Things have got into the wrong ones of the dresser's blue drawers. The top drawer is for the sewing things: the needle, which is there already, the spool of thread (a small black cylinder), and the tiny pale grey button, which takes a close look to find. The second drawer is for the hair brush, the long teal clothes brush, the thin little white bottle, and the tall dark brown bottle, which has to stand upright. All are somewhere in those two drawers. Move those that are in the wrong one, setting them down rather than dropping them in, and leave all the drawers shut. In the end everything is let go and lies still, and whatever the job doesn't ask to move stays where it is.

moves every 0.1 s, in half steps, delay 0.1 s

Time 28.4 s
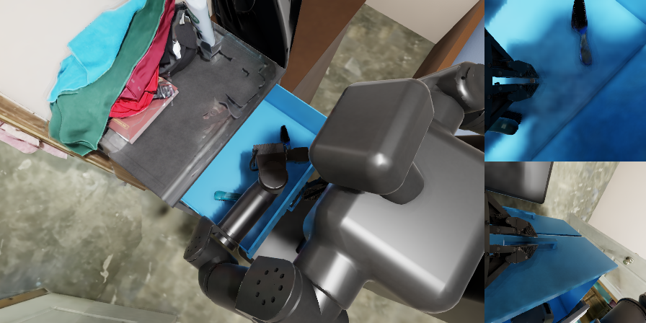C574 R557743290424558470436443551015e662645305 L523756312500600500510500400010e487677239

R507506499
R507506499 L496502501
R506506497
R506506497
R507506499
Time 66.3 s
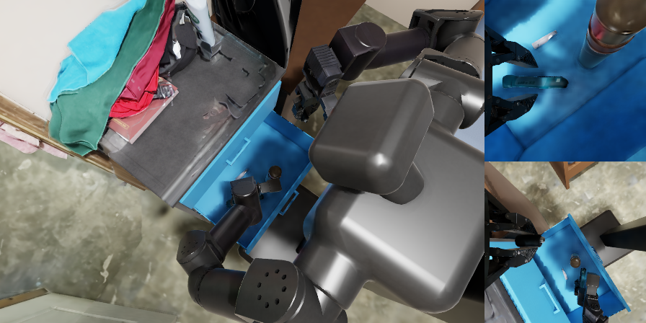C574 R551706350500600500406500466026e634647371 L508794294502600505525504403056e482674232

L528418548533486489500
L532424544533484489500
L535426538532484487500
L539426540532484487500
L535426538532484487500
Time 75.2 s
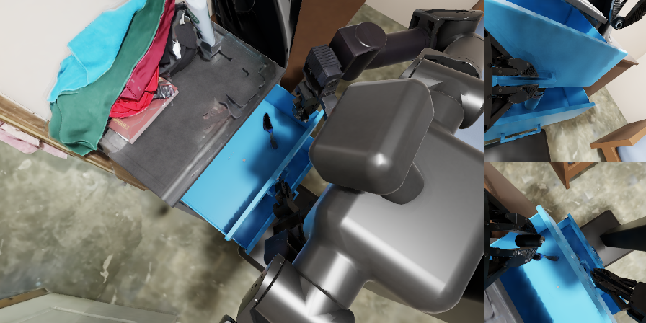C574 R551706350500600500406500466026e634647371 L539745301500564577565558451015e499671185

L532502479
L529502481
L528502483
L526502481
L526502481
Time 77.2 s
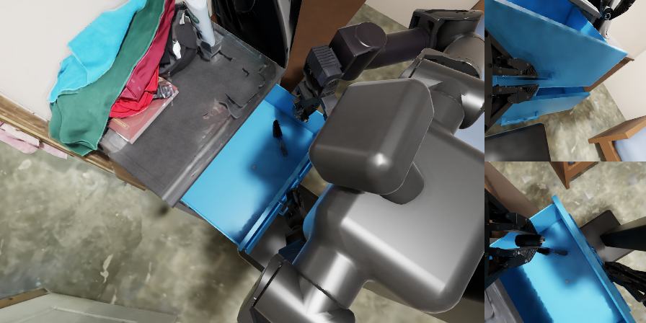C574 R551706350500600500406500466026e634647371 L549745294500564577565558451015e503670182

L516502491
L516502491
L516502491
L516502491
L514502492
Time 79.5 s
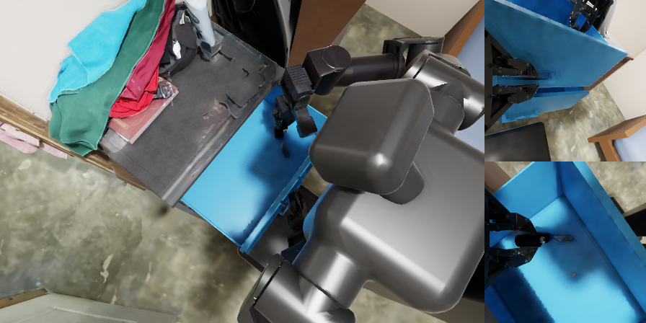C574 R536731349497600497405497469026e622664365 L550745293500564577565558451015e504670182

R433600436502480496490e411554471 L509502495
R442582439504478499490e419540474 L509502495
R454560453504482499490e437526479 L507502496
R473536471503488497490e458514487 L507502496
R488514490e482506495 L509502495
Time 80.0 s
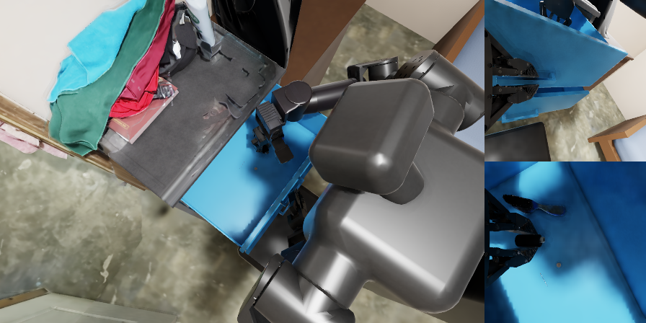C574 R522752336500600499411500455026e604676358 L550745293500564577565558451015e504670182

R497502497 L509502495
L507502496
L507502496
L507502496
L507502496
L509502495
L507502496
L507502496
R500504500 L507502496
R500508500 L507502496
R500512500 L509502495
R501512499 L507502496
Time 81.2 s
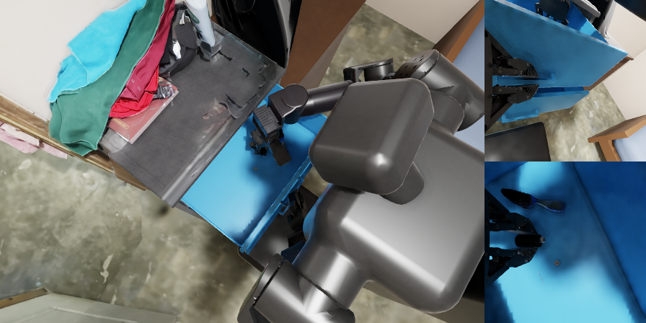C574 R521754335500600500412500453026e602676357 L550745293500564577565558451015e504670182

R501510499 L507502496
R500510500 L507502496
R500512500e495494510 L507502496
R501508501e497492511 L507502496
R501506504 L507502496
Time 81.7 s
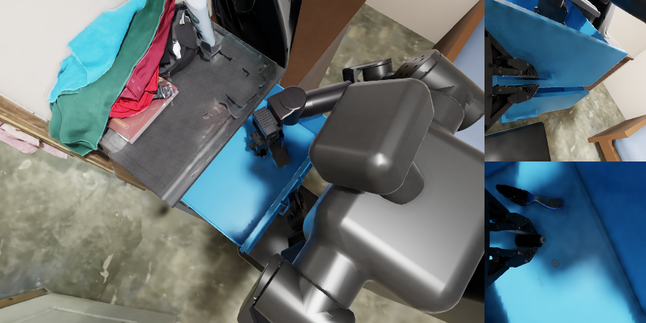C574 R521756335500600500412500453026e601676357 L550745293500564577565558451015e504670182

R501506501 L507502496
R501508501 L507502496
R500508503 L507502496
R500508500 L507502496
R500508500 L507502496
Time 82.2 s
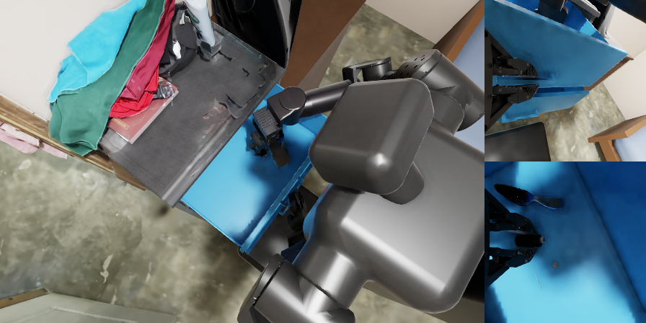C574 R521758335500600500412500453026e601676358 L550745293500564577565558451015e504670182

R500500500 L507502496
R500500500 L507502496
L507502496
L507502496
R500502500500500500537 L507502496
R500502500500500500537 L507502496
R500500500500500500532 L507502496
R500500500500500500515 L507502496
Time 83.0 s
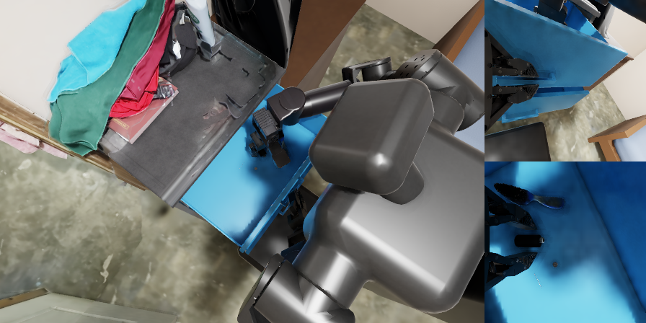C574 R521758335500600500412500453052e601676358 L550745293500564577565558451015e504670182

R500500500500500500505 L507502496
L507502496
L507502496
L507502496
L507502496
R500468500 L507502496
R501436501 L507502496
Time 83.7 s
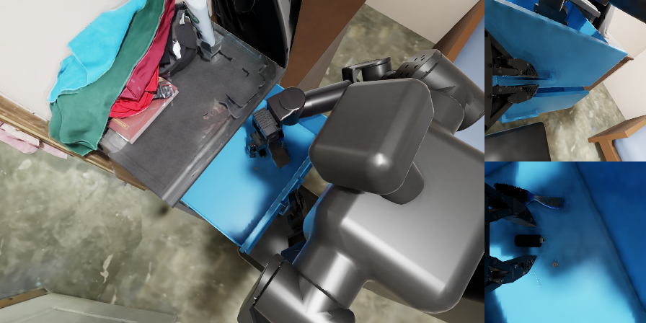C574 R521757335501600500412501453062e601675359 L550745293500564577565558451015e504670182

R512416519 L507502496
R527412532 L507502496
R545418546 L507502496
R556426552e557432562 L507502496
R556438552e553424560 L507502496
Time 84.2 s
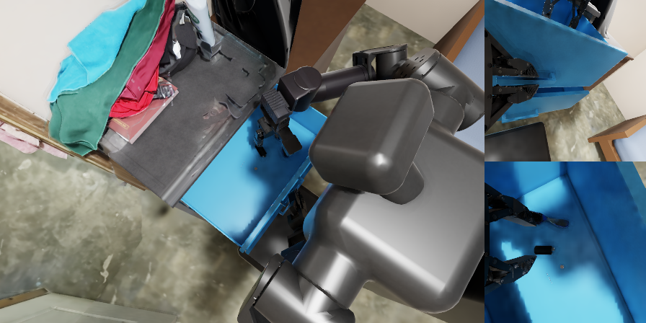C574 R526739340500600499412500453062e608670364 L550745293500564577565558451015e504670182

R546444550 L507502496
R524468527 L507502496
R508490512 L507502496
L507502496
L507502496
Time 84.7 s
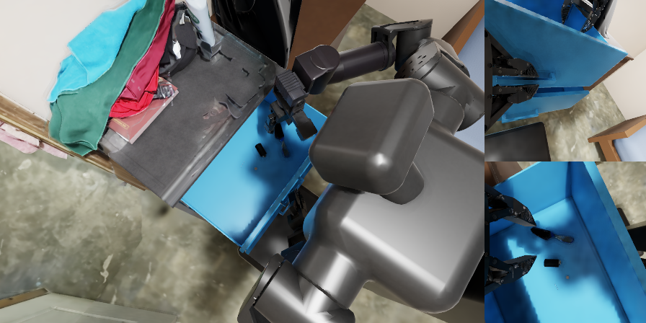C574 R535728348500600500412500453062e617658373 L550745293500564577565558451015e504670182

L507502496
L507502496
L507502496
L507502496
R503542506499516501500e509510489 L507502496
R518620519499542501500e525524469 L507502496
R539642521500544497500e530528462 L507502496
R539584505499522493500e517518477 L507502496
R516524496499504496500 L507502496
L507502496
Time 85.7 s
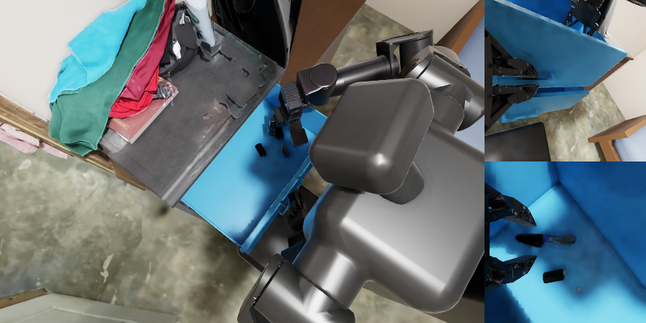C574 R539748352500600500403500475062e621662368 L550745293500564577565558451015e504670182

L507502496
L507502496
L507502496
L507502496
L507502496
L507502496
R501508501 L507502496
R501516501 L507502496
R500518500 L507502496
R500516500 L507502496
R500514500 L507502496
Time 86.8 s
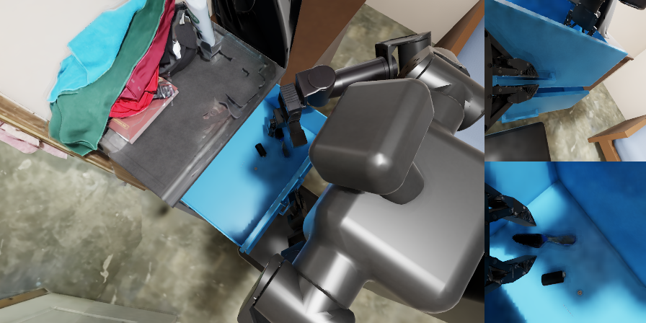C574 R539751352500600500403500475062e620663368 L550745293500564577565558451015e504670182

R499512501 L507502496
R500508500 L507502496
R499508501 L507502496
R500510500 L507502496
R500510500 L507502496
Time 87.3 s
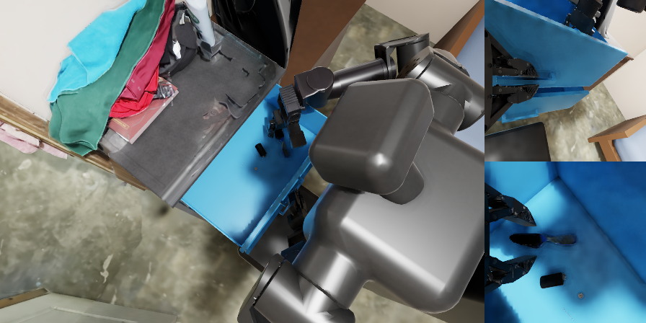C574 R539754352500600500403500475062e620663367 L550745293500564577565558451015e504670182

R500510500 L507502496
R500510500 L507502496
R497510500 L507502496
R497508500 L507502496
R499508501 L507502496
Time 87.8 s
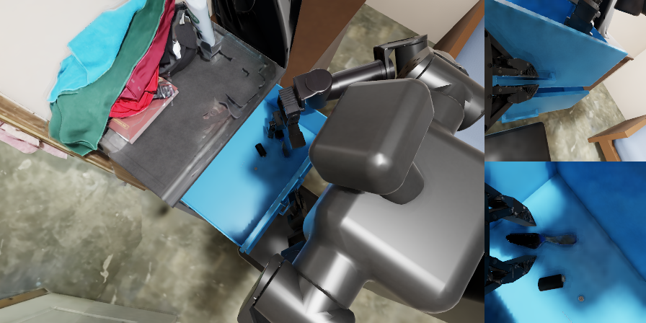C574 R539756352500600500403500475062e619664366 L550745293500564577565558451015e504670182

R500510500 L507502496
R500510500 L507502496
R500506500 L507502496
L507502496
L507502496
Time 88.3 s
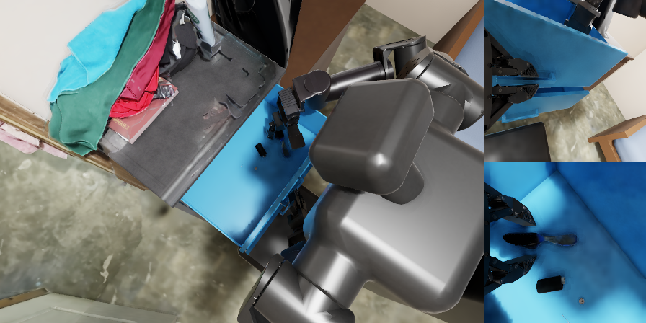C574 R539758352500600500403500475062e619665366 L550745293500564577565558451015e504670182

L507502496
L507502496
L507502496
L507502496
L507502496
L507502496
R500500500500500500460 L507502496
R500500500500500500460 L507502496
R500500500500500500460 L507502496
R500500500500500500465 L507502496
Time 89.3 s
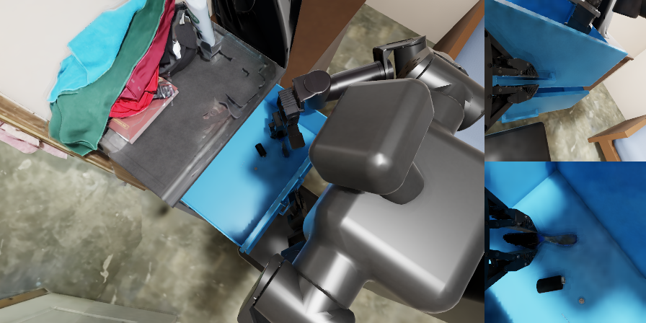C574 R539758352500600500403500475036e619665366 L550745293500564577565558451015e504670182

R500500500500500500465 L507502496
R500500500500500500465 L507502496
R500464500 L507502496
R500430500 L507502496
R500400503 L507502496
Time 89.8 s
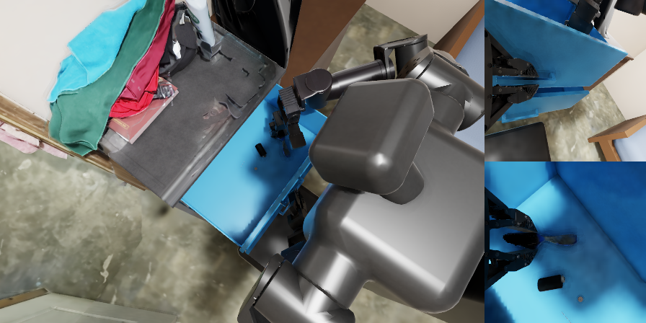C574 R540754352501600500403501475036e620663367 L550745293500564577565558451015e504670182

R507390502 L507502496
R511386503 L507502496
R514386503 L507502496
R515386505 L507502496
R515386505 L507502496
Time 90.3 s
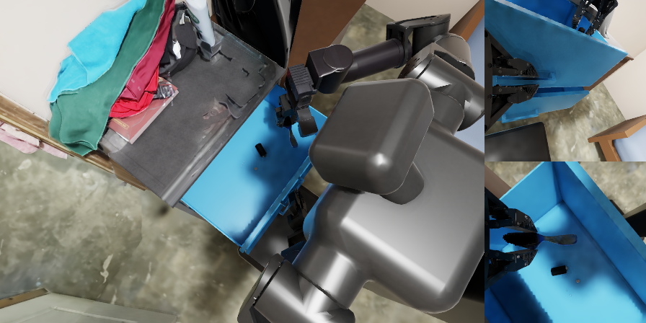C574 R542726353501600500403500475036e625652374 L550745293500564577565558451015e504670182

R518398505e515422535 L507502496
R522412507e517412533 L507502496
R514448509 L507502496
R501482507 L507502496
L507502496
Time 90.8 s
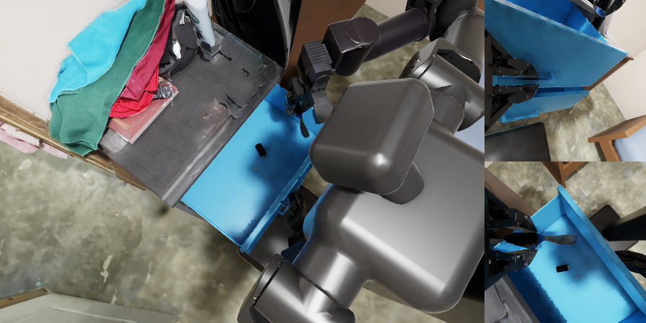C574 R547706354500600500403500475036e629637380 L550745293500564577565558451015e504670182

L507502496
L507502496
L507502496
L507502496
L507502496
L507502496499500499516
L507502496499500499516
L507500496499500499512
L500500500501500501505
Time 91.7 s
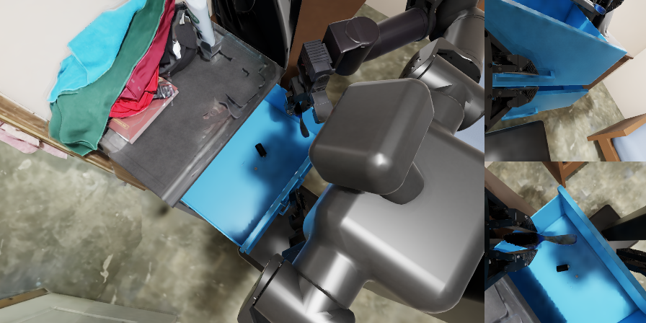C574 R546706354500600500403500475036e629637380 L552745292501565576566557451025e504670182

L496498501
L496498501
hold
L493498507
L485500511
L481500515
L479498516
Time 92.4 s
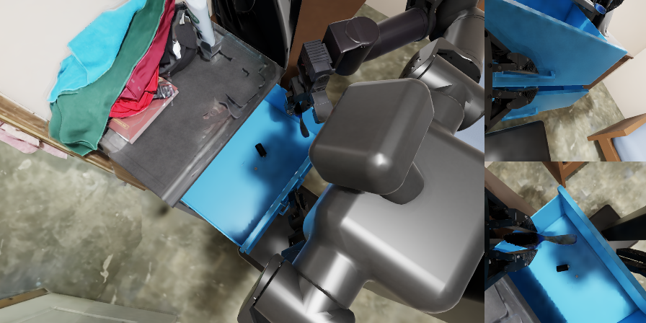C574 R546706354500600500403500475036e629637380 L551745293501565576565557451030e504670182

L477498519
L469496523
L461494528
L465494524
L465494524
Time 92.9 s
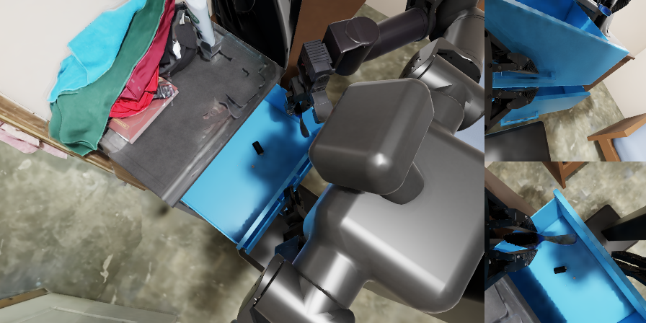C574 R546706354500600500403500475036e629637380 L547746296502565576566556450030e502671183

L465496524
L464496525
L461494525
L461496525
L461496525
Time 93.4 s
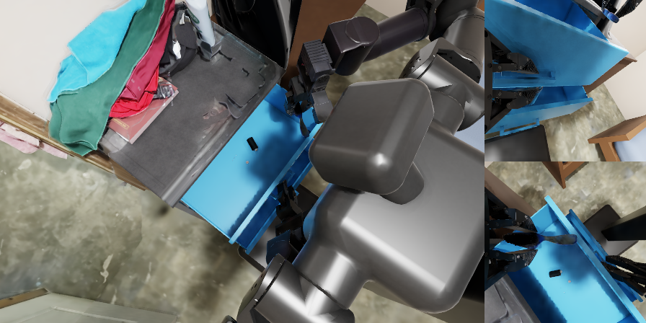C574 R546706354500600500403500475036e629637380 L542745300503565576566556450030e499671185

L461496525
L465496524
L465496524
L464496525
L462496527
